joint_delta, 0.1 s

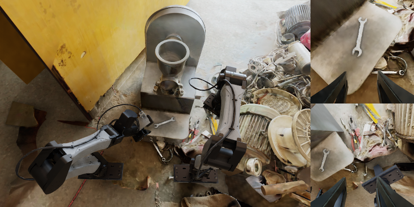R joints -14 83 85 -93 -1 24, 221 -282 330, 0 3 -100, -63 -78 -2, 44. L joints -39 64 22 -5 12 11, 201 17 187, 38 -59 -71, -83 -56 1, 44. Camera -154 -42 1070, 49 2 -87, 3 -100 0

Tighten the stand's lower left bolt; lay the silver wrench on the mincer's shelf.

R500500500500500500501 L502495518508492504500
